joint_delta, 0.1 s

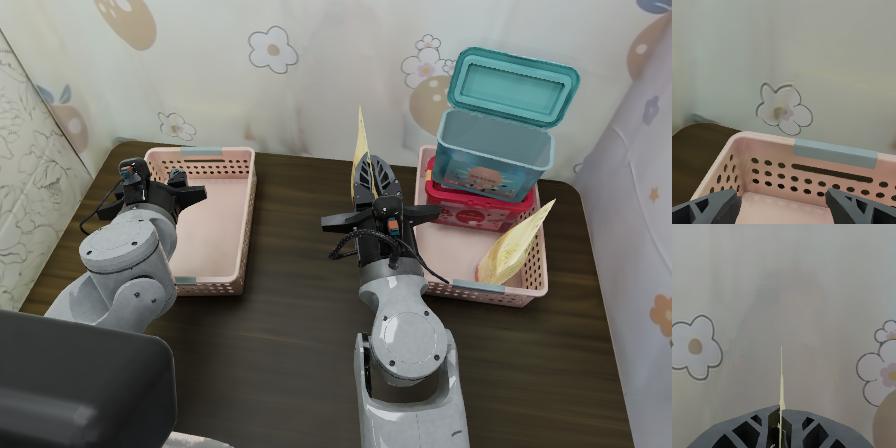R joints -111 -83 80 -131 4 10 3, 449 -93 250, 95 29 11, 29 -96 0, 2. L joints 97 -72 -69 -132 -39 38 68, 438 238 169, 84 37 -40, 41 -91 0, 37. Camera 47 -128 703, 54 11 -83, 18 -98 -2

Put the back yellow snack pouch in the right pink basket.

R469493511484494486480498 L500500500500500500500501
